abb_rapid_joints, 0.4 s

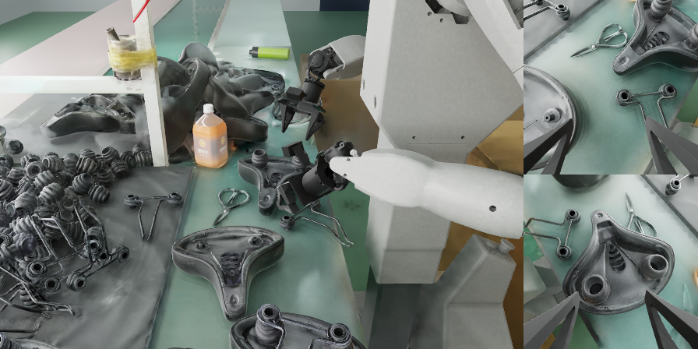R joints 43 -46 -3 136 -3 -42 36, 283 -212 154, 36 47 -81, 83 -56 4, 75. L joints -30 33 -17 -131 0 45 27, 304 90 124, 41 -55 -73, -77 -63 4, 83. Camera 376 971 682, 0 -87 -49, -100 0 0
T_ROB_R: MoveAbsJ [43.2,-45.7,-3.4,136.1,-3.3,-41.6,35.9], vmax, fine, tool0;
T_ROB_R: g_MoveTo 75.5;
T_ROB_L: MoveAbsJ [-30.1,32.6,-16.7,-130.8,-0.3,45.1,27.1], vmax, fine, tool0;
T_ROB_L: g_MoveTo 83.4;

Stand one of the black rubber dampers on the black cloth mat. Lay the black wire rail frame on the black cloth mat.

T_ROB_R: MoveAbsJ [43.3,-50.6,-2.3,136.7,-2.6,-42.5,39.1], vmax, fine, tool0;
T_ROB_R: g_MoveTo 76.9;
T_ROB_L: MoveAbsJ [-27.2,35.0,-20.6,-130.6,-1.5,47.0,29.7], vmax, fine, tool0;
T_ROB_L: g_MoveTo 83.2;
